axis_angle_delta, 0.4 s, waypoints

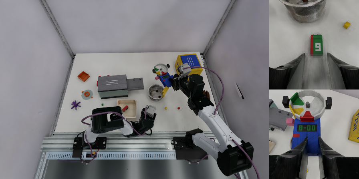R 319 -188 252, 88 42 -24, 43 -90 0, 16. L 196 -77 28, 84 -45 -29, -47 -88 1, 41. Camera -177 15 966, 51 2 -86, 0 -100 -2

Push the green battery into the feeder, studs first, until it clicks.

right position: 0.0 0.0 0.0; gripper: 0.0
left position: 0.8 -0.6 -0.9; rotation: -0.71 -0.23 -0.67 1.3; gripper: 4.3
